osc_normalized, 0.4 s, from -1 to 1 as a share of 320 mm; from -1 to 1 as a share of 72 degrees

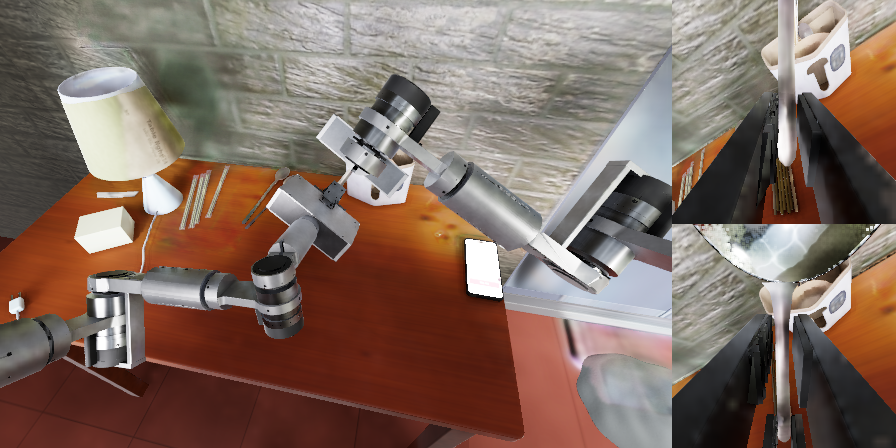R 694 21 242, 81 3 -58, -32 -81 -49, 15. L 645 74 183, 91 -12 -40, -32 -81 -49, 13. Base. Head 6 48. Camera 174 4 621, 66 9 -74, 11 -99 -2

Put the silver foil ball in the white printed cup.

[0.000, 0.000, 0.000, 0.000, 0.000, 0.000, 0.83, 0.000, 0.000, 0.000, 0.000, 0.000, 0.000, 0.22, 0.000, 0.000, 0.000, 0.000, 0.000]
